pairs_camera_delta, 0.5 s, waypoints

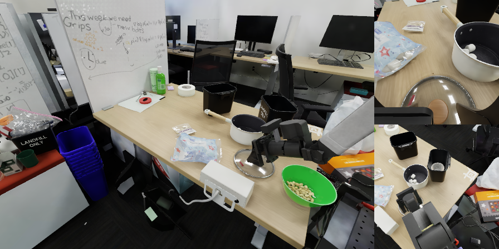R 284 136 692, -50 8 86, 81 -30 50, 74. Camera 532, 1 -83 -55

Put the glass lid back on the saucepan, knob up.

position x=+0 y=-5 z=-1 rotation rx=+1.9 ry=+0.8 rz=+0.7
